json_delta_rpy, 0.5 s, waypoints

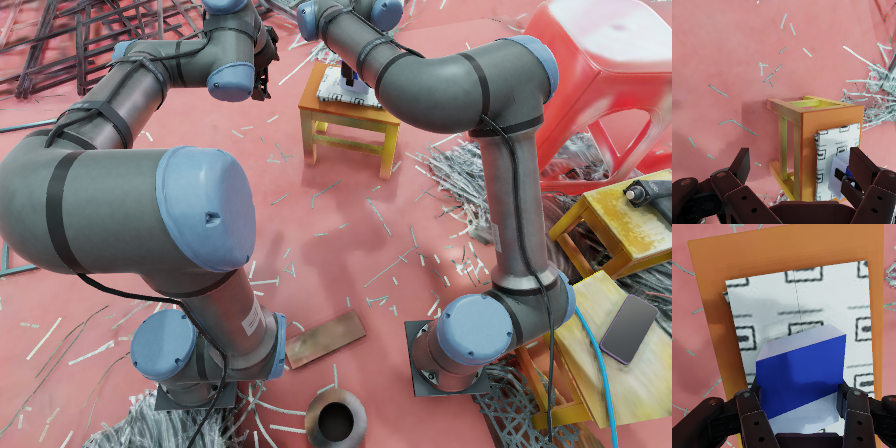R 757 -115 325, 0 0 -100, 92 -39 0, 57. L 594 98 458, 42 -12 -90, 87 -25 43, 88. Camera -195 -9 1106, 51 -3 -86, -5 -100 1

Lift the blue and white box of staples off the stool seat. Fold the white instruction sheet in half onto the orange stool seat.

{"right": {"position": {"x": -1.3, "y": 0.6, "z": -11.1}, "rotation": {"roll": 0.0, "pitch": 0.1, "yaw": 0.1}, "grip": 0.19}, "left": {"position": {"x": -0.1, "y": 0.0, "z": -0.1}, "rotation": {"roll": 0.1, "pitch": 0.0, "yaw": -0.1}}}
